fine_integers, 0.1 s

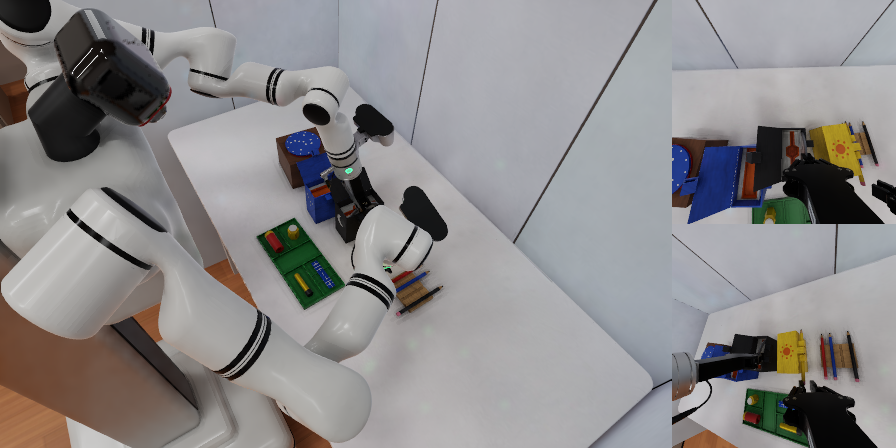R 372 -136 115, 23 43 -87, 6 -90 -43, 15. L 429 -9 111, 24 -2 -97, -5 -100 1, 4. Camera 66 -501 847, 31 52 -80, 85 -52 0
37220,-13592,11509,-26755,-96,-3291,1474,42927,-868,11128,31052,-782,3828,380

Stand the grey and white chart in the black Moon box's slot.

37237,-13568,11534,-26762,-86,-3284,1408,42916,-881,11106,31052,-782,3828,1880
